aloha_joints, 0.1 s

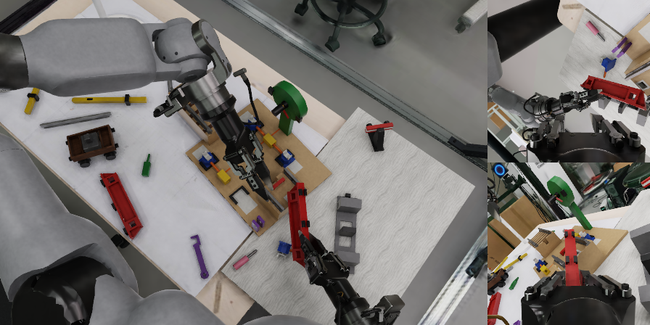R joints -79 63 8 116 42 -32 -21, 332 67 92, 40 86 -32, 62 -51 -59, 20. L joints 114 16 -62 -106 100 -30 -62, 319 168 231, -18 -79 -59, 75 28 -60, 38. Camera 91 35 1016, 29 24 -93, 64 -77 0
[1.991, 0.286, -1.082, -1.842, 1.753, -0.531, -1.086, 0.43, -1.380, 1.099, 0.136, 2.030, 0.727, -0.553, -0.364, 0.23]

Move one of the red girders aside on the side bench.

[1.991, 0.286, -1.082, -1.842, 1.753, -0.531, -1.086, 0.44, -1.375, 1.091, 0.124, 2.022, 0.662, -0.566, -0.407, 0.00]
